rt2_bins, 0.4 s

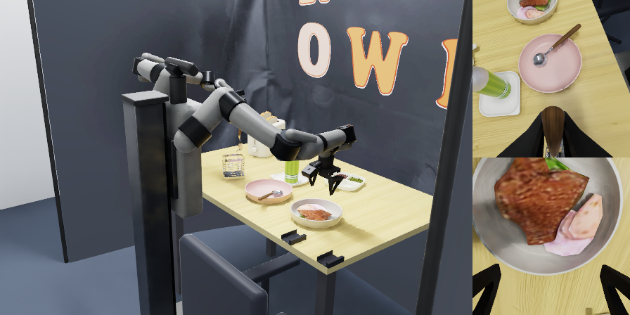R 470 -279 121, -1 8 -100, -11 99 8, 89. L 417 170 282, -2 -69 -72, -98 17 -13, 15. Base. Camera -732 -1449 843, 54 77 -34, 82 -57 0

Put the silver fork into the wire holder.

0 128 128 128 128 128 128 3 133 135 89 128 127 129 255 128 128 128
